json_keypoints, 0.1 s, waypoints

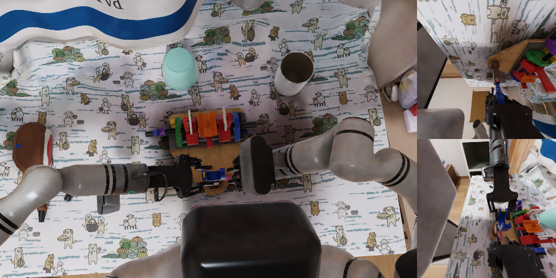R 196 -35 124, -1 50 -86, 100 1 -1, 21. L 195 30 162, 3 -87 -50, 100 3 1, 28. Camera 109 28 964, 20 -1 -98, -7 -100 0
{"right": {"points": [197.5, -95.2, 227.8, 175.4, -34.9, 124.5, 216.2, -34.4, 124.1]}, "left": {"points": [191.1, 134.0, 221.4, 218.7, 30.6, 162.1, 170.6, 29.3, 161.4]}}

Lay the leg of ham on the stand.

{"right": {"points": [204.2, -110.2, 238.4, 183.6, -50.4, 134.4, 224.0, -49.9, 134.5]}, "left": {"points": [193.6, 154.3, 226.7, 234.4, 51.5, 166.5, 158.2, 49.8, 166.0]}}
